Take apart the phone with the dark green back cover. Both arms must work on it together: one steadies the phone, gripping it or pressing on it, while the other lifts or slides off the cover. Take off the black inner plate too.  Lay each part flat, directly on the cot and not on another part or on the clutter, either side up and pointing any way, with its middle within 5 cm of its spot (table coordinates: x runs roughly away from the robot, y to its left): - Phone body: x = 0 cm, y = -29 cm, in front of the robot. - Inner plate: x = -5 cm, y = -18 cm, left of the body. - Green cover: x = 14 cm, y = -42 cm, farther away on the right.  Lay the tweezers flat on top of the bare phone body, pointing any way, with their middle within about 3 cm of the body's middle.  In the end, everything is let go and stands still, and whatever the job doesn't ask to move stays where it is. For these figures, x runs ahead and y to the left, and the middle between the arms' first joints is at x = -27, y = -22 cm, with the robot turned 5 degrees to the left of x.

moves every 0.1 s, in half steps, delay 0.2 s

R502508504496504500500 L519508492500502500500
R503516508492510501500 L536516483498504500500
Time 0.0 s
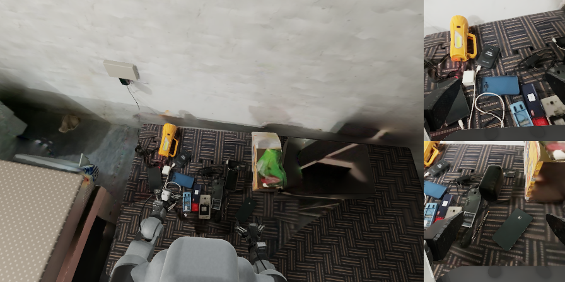C563 R554832317494556583600502506101e568760169 L454830358517560578597502478100e410781211

R500520516490514503500 L555528473496506498500
R500522518488514503500e501532526 L559532470498508498500
R500522520488514503500e513532529 L561534468498508500500e498500502
R498524520488514503495 L561536468496508500495e497502506
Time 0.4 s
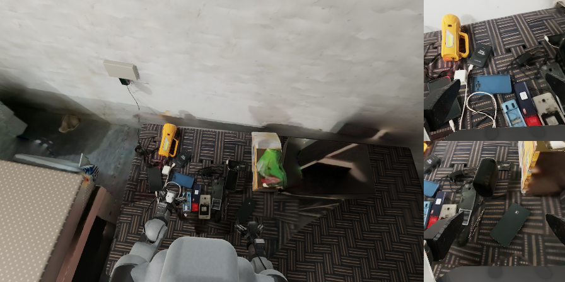C563 R555837319501562578600503496101e564765172 L463833354521560577596501474100e412782210

R498528518488516503495 L565534468496510500495
R500528518487518505500e494540538 L563530472498508500500
R499518514492510503500e525524531 L542520482
R496518516492508501500 L544520482498506498500
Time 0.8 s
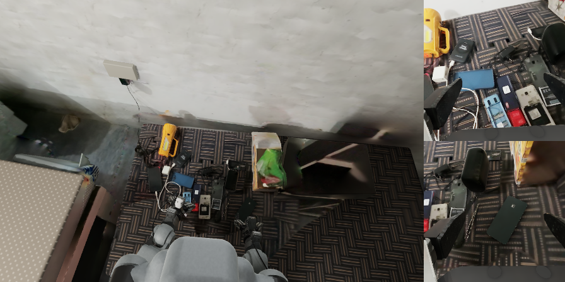C563 R557842322508568572599503486097e563771177 L474839349524562575595501469097e412782210

R499528514488514503500 L550524479498508500500e501506512
R498530518485516505500e490540545 L565530470498508498500e503508514
R499518514492510503500e525524537 L542520480
R498516516492508501500 L542524480498506500500
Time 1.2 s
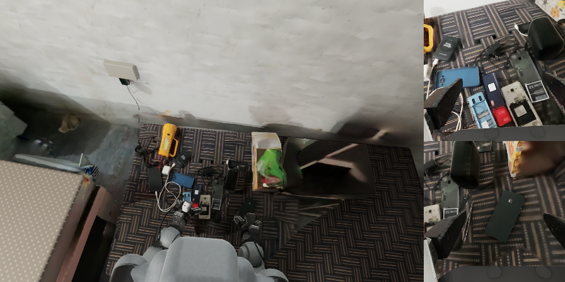C563 R558847324515575564597503475096e561778184 L485844344529562573593499464096e414784211

R499526514488514503500 L552524479498506500500
R498528520485518505500e481538552 L565530470498508500500
R499518514492510503500e516522540 L542520482e498508516
R500518516492508501494 L540522482498506500494e496508520
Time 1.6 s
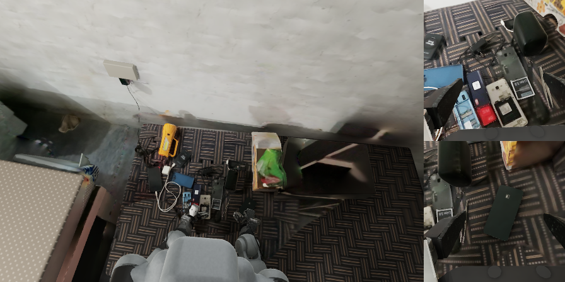C563 R559852327520580556594502465096e560783192 L495849339532563571592498460096e416785213

R503530512488514501494 L550524479498508500494
R500532520486518503495e482532557 L565532470498508498495
R499522512490510503500e518518544 L544520482
R500520516492508501500 L540522480498506500500e502510520
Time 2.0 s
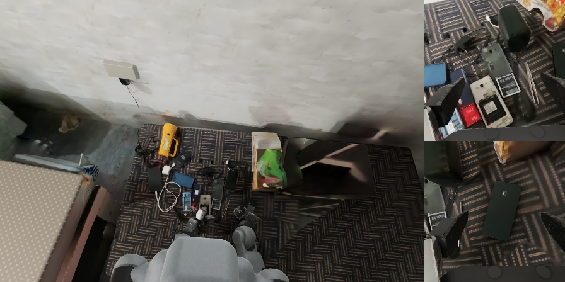C563 R559857329524585547590499457091e557789200 L505853335536563569590497456091e417787215

R503530514488514503500 L550524479498508500500e503512528
R498536520485518505500e484524561 L565530470498510500500
R501522514492510503500e518514546 L542522482
R503526514492508501500 L542522482498504500500
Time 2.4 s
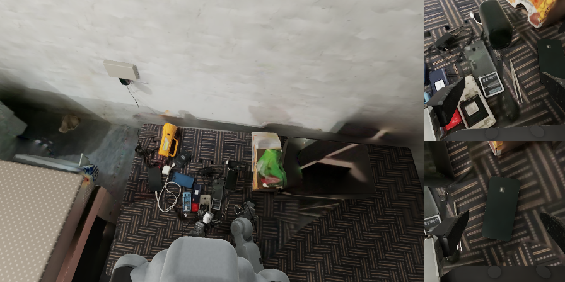C563 R560862332526589538586497449090e556792209 L514858330539564566588496452091e420789218

R501520506494506501500e501508526 L525514490e493508529
R499526512492510503500e500510540 L540518482498506500500e495510536
R503520506494506499500e503506528 L525512490502506500500e489508533
R501526512492508501500 L540518484500506500500
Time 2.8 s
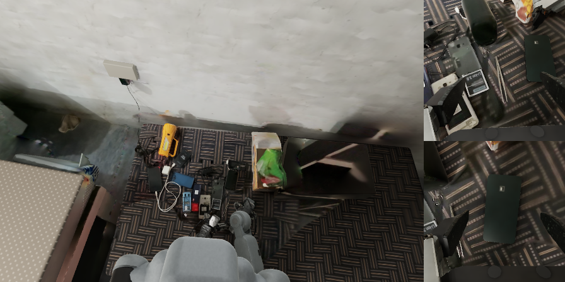C563 R561865333528590533583495445090e556795216 L520861328540565565587495451091e422790221

R497520506494508501500 L525516488
R497510506e516502522 L515508493500502500495e496504522
R500522502496502502500e536500522 L525514490500504500495
R502520504e524500518 L525514492e499508532
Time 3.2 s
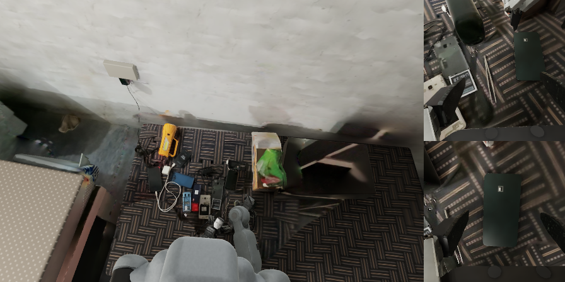C563 R562869335529591528580493441090e556796222 L526863325543565563585495448090e422792225

R502528504496502500500 L540520484498504500500
R500520502e511500513 L525514492e505508529
R500526502498504502500e522500520 L535518487498504500500
R502528504 L545528490500506500500
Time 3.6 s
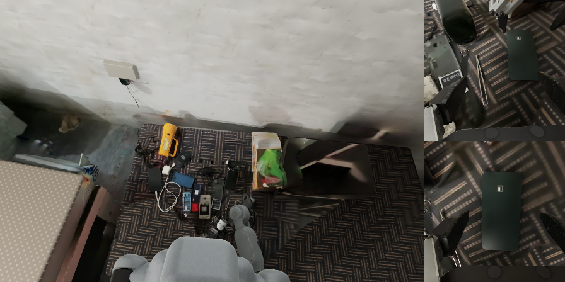C563 R562873336530592526580491440090e560796225 L531866323544565562584494446086e423793230

R504534500 L560536486500508500500
R500528498e538494518 L552532485498508500500e531512533
R502514498e550492521 L536530500e524510541
R502504502 L527530513
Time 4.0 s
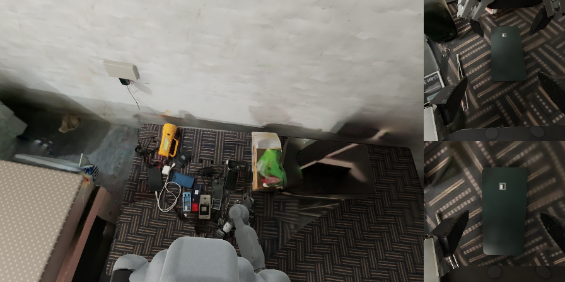C563 R562878336529592525579492439090e563796228 L541871320547565559582493443086e428795234

R496502502 L525526514
Re531494515 L519524510
Re536492518 L512514505e505504531
L509512507e501502534
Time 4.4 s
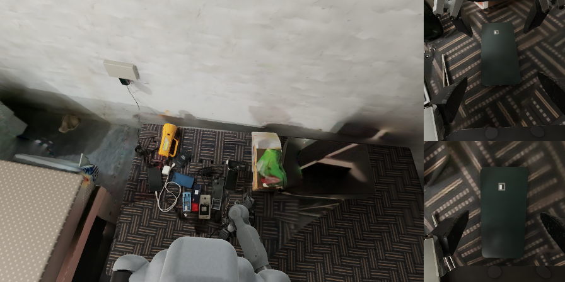C563 R563879336529592525579492439090e569795230 L546876322548565559581493442086e433796240

R496500500 L507510511
L505514511
Re519494510 L507510509
Re523494512 L509510509e505500527
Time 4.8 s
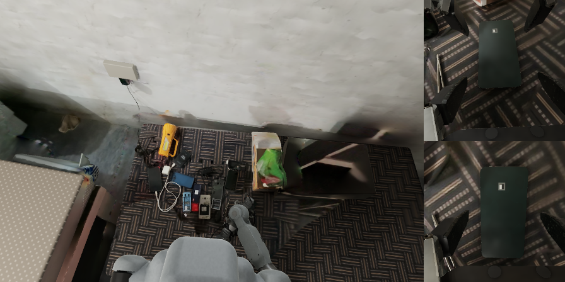C563 R563879336530592525579491439090e574794232 L548879323547565559581493442086e435797245

L507510511e503500532
R496502500 L505506509
L500504504
hold
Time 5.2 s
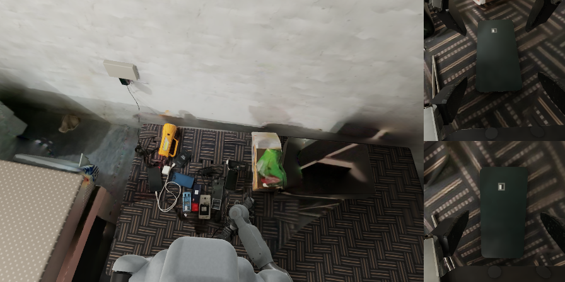C563 R563879336530592525579491439090e576793233 L550880325548565559581493442086e436797249

hold
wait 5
R500504500502500498494 L500506502502502498500
R502510500504500498494 L498512502504502498500
R506514499504500496495 L494518501506502501500
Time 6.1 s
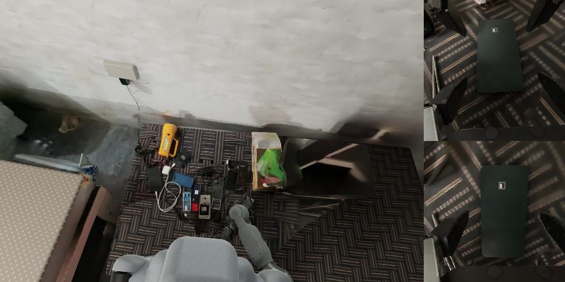C563 R562880336529592525579492439090e576793233 L550881325548565559581493442086e436797249

R508516497 L498516500504502498500
R504510496 L500510498e498500520
R504508500 L500512500e500500524
R504510502 L500512502
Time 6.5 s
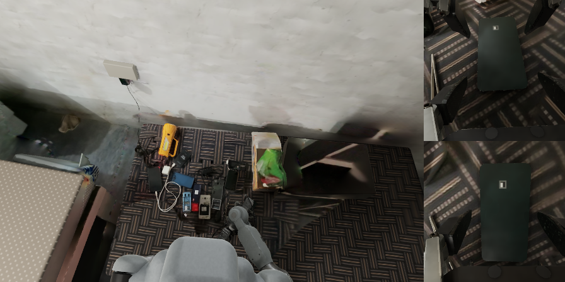C563 R563882336530592527578492438084e576793233 L549883325549563560581493441086e437797251

R504510502 L496516502
R504510502 L502514500
R504512504 L504514500
R504512504 L502514500
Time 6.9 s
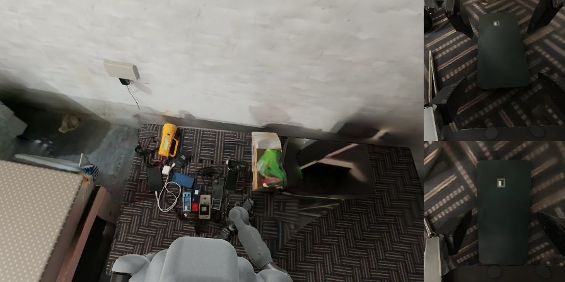C563 R563885336530592527578492438084e576793233 L549886326549563560580494441086e438797253

R502510504e507498509 L500512500e504498518
R502508504e509498509 L500510500e502498520
R502504500 L502506500
L498510500
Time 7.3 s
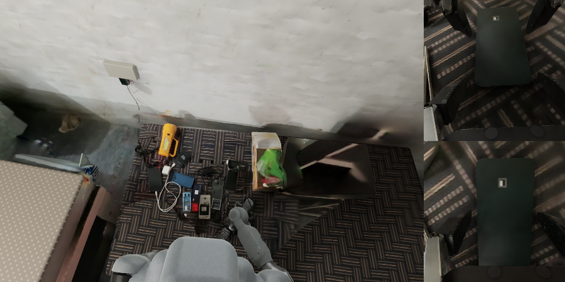C563 R564887336530591527578492438084e576793234 L550887326550563560581493441086e439797255

L500508500
L502508500
L502508500
L500500500
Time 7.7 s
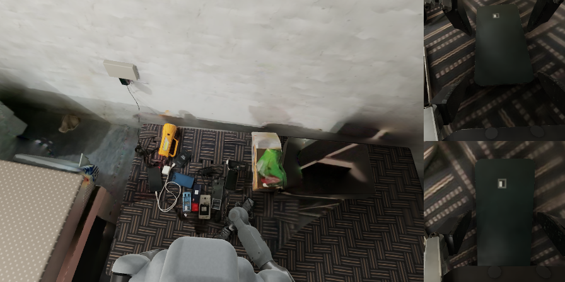C563 R564887337531591527578492439084e577793235 L550889326549562561580494441086e440797256

L500500500500500500500
hold
hold
hold
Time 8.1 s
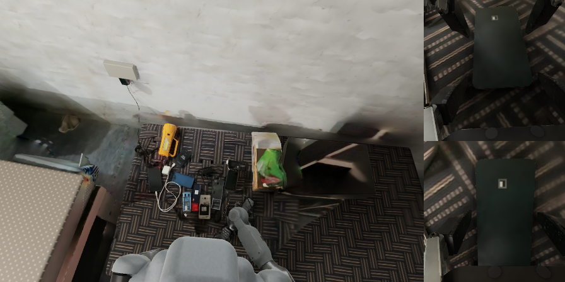C563 R564887337530591527579492439084e577793235 L551889326550562561580493441086e440797256

hold
R500500500500500500460
R500500500500500500460
R500500500500500500460
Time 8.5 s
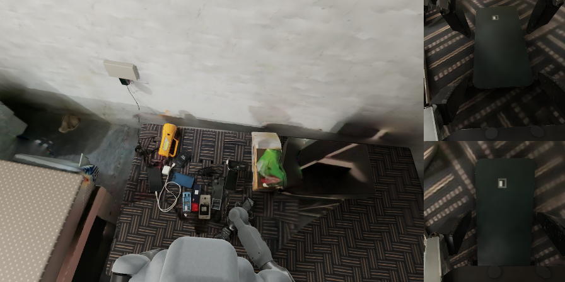C563 R564887336530591527579492439075e577793235 L550889326550562561580493441086e440797256

R500500500500500500460
R500500500500500500460
R500500500500500500460
R502498504496500504490 L498498498
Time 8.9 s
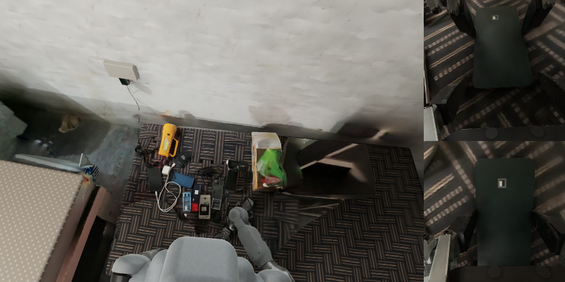C563 R564887336530591527579492439070e577793235 L550889326550562561580493441086e440797256

R503494506491500507490 L498494498500500502500
R509490511489502507490 L498496498500500502493
R511490511491502507490 L498496500500500500493
R509494511496502504490 L498498500500500500460
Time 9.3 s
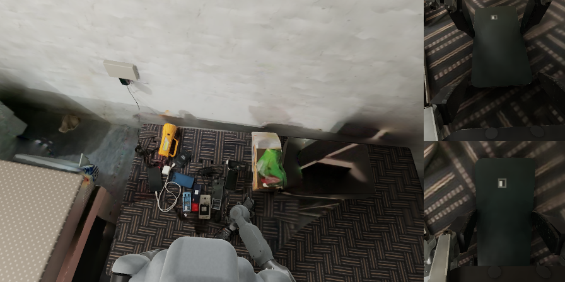C563 R564887337527593523579492439070e577793236 L550888326549562561580494441085e440797256

R505496507 L498500500500500500460e495498510
L498500500500500500460e497498510
L498500502500500502460
L498500502500500502460
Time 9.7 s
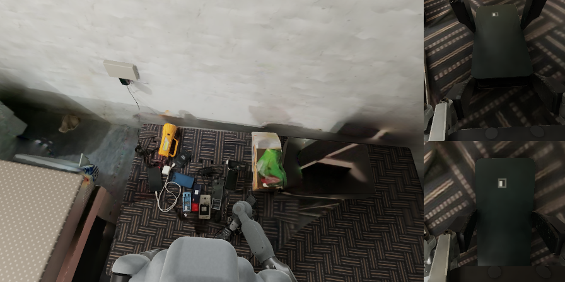C563 R565886338526595520578492438070e577793238 L551888326549562561581493441069e440797256

L498500502500500500460
hold
hold
hold
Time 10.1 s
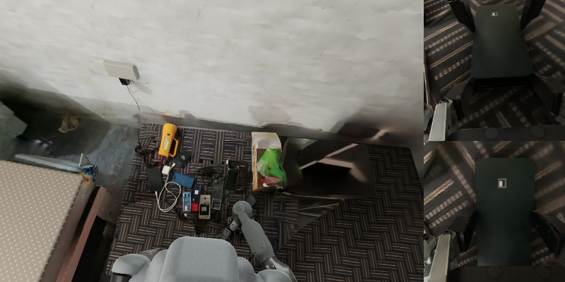C563 R565886338525595520578492438070e578793238 L550888326549563561581494441069e440797257

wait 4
R504482504504498496490
R505464509509498493490
R507454513511498491490
R505454511511498491490
R503472506509498495490 L494488495
R502490500 L489476489e469496507
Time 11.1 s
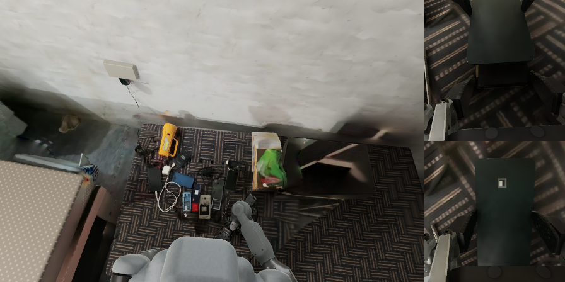C563 R566879340529592525578492438070e578793237 L550888326549563561581494441069e439797257

R504500498 L480474480500510500490e444492515
L478476474502524500490
L462488480504530500490
L460496478504534498490
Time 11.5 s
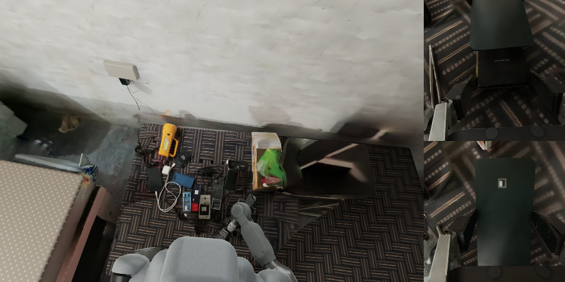C563 R565877340530592527579493439070e579793236 L546886323551564558578494437069e432796259

L458500478502536498490
L456500478502538500490
L456500480504538500490
L456500480504536500490
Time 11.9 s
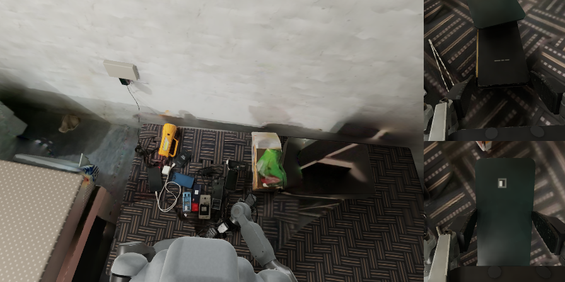C563 R566877340530591527579492439070e579792236 L537887318563563544561495421069e417791265

L454502477504536500490
L454502477504538500490
R501510490498500502490 L452506479502538500490
R504520482496500502490 L449510483502536502490
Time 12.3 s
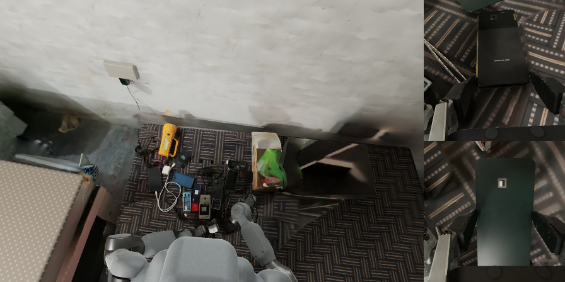C563 R566877340530591528579492439070e579792235 L527887312574563525534497406069e406785272

R504518484 L469506493504520502490
R503520486 L477506492502518498490
R501522486496502502490 L480506482500522496490
R504524482 L471514489502522500490
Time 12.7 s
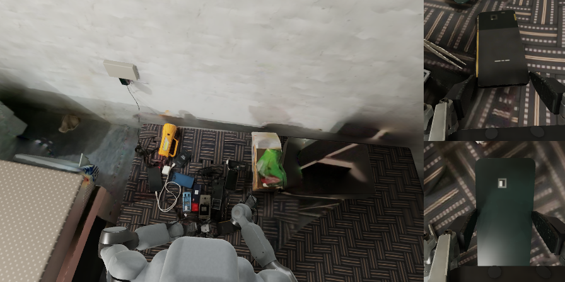C563 R566879338530592527579492439070e579792235 L520889309576563512518498402069e403781277

R501522490 L480514494502516496490
R497520494 L490516495503510492490e518512496
R498516496 L495518493501508494490e521516492
R500512498498500502490 L499516492500506496490
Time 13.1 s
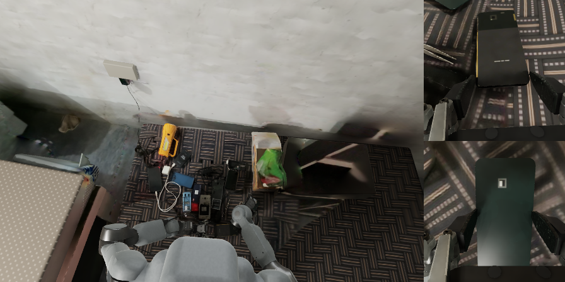C563 R567883336530592525579491439070e579792234 L516891307579561503505498400069e403781280

R500514498 L502514496501504494490
R500514500 L508514497499502492490
R500516502 L508516497499500492490
R498510502 L504510496
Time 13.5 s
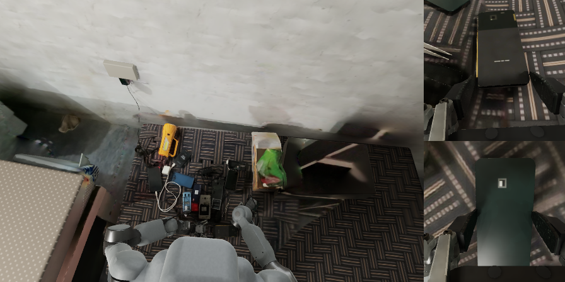C563 R568886336529592524579491439070e579792235 L515893306582558500501499400069e407783279

R496504502 L502506496
R496500502 L504500496
L508498497
L508496497
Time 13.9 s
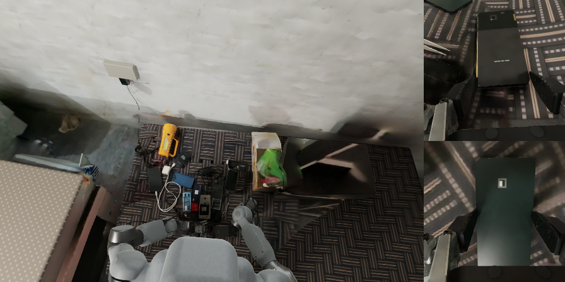C563 R568887335529593524579491439070e579792235 L514896306583556500501498400069e410785279

L508496497
L508496497
L508496497
L508496497
L506498497
L504498496
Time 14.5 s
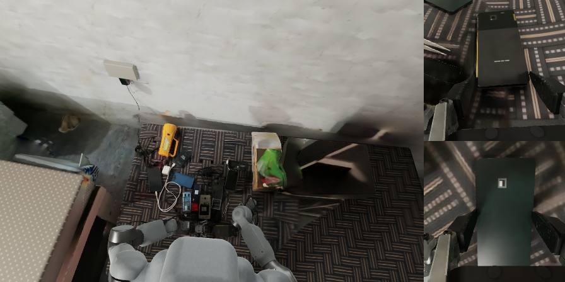C563 R567887336529593524579491439070e579793235 L515895306583556500501498400069e410785278

hold
hold
hold
R500500500500500500514 L500504498
R500500500500500500512 L502508498
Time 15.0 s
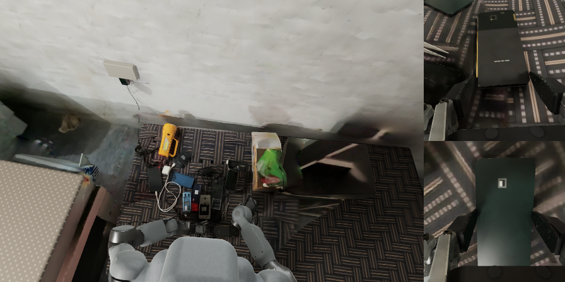C563 R567887336529593524579491439070e579793235 L515895306583555500501498400069e411785278

R500500500500500500510 L504512500
R500500500 L502512500
L500512500
L500514498
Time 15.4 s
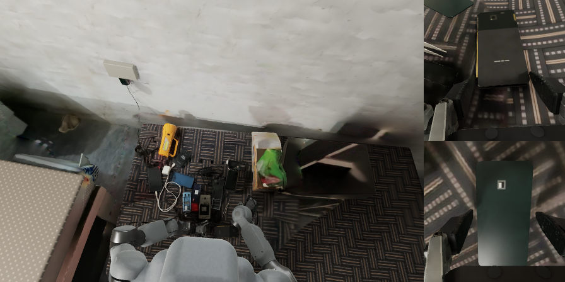C563 R567887336529593524579491439081e579793235 L516896306584555500501498400069e413786278

L500500500500500500490
L500500500
hold
hold
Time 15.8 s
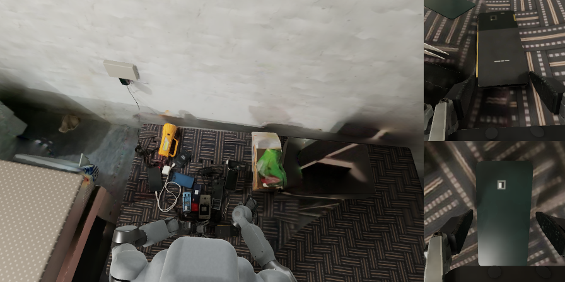C563 R567887336529593524579491439081e579793235 L517896306584554500501499400069e414786278

R496478500498498502500 L500502500500500500514
R494458497496494502500 L500502500500500500509
R464458500493492505487 L500502500500500500507
R438472498491490505487 L498502500
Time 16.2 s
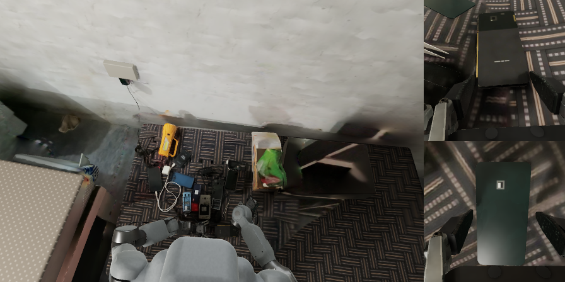C563 R567885336529593523579490440081e579793235 L517896306584554500501499400073e414786278

R432480501495490506491 L496502500
R430492501495490506482 L498500500
R428502497493492505484e489504531 L498498500
R422506498493492505488e488504539 L498498500
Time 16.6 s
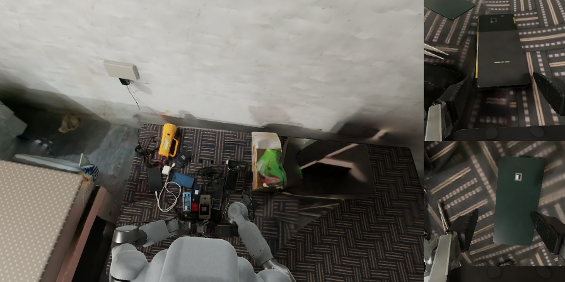C563 R557879336526594521583489446065e576794238 L517896306584554500501499400077e414786278

R432506501494492503480 L498498500e495502487
R436506500493492505483 Le495504487
R444506499494494503488 L498498500
R458506496496496502500e501498530
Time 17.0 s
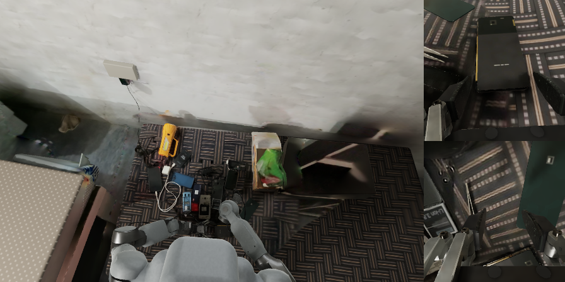C563 R543880337522596518587489451040e573794244 L518895306584554500501499400077e413786278

R464504497496496504500e511494531 L496500500
R480506498496494502493
R484510498496496502493 L496500500
R482512494496496502494
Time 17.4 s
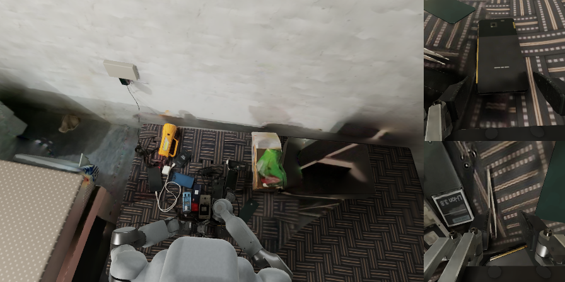C563 R536881337521596517588489453036e572794248 L518895306584554500501498400077e413786277

R480510496e512494523 L496502500
R480510496496498504500e517492528 L496502500
R488510499496496502500 L496500502
R490508499 L496502502e497504488
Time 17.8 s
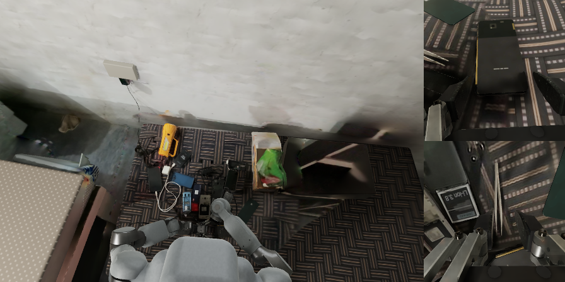C563 R533882337520597515589489456030e572794251 L518894306584554500501498400077e412786276

R492506495 L496502502e499504488
R492504495e507496507
R494502495e509496507
R498502496 L498502498
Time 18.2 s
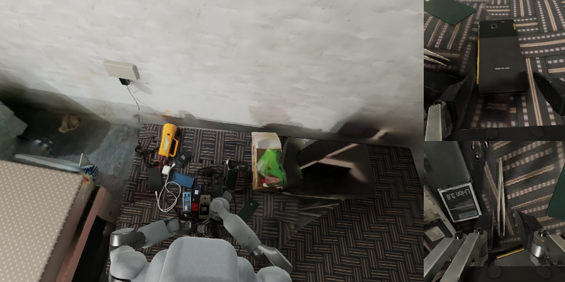C563 R532883337520597515589488457030e572793254 L518894306584554500501499400077e412787275

R498502496 L498504498
R500502496
R500502496
hold
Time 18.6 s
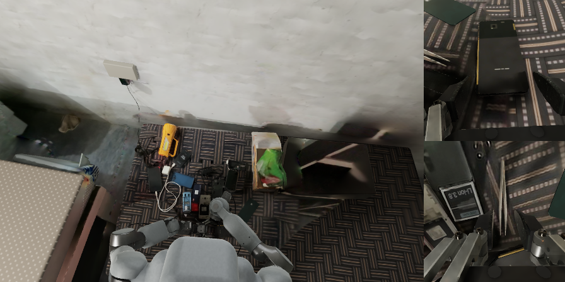C563 R531883337520597515589488457030e573793255 L518894306584554500501498400077e412787275

hold
hold
hold
hold
hold
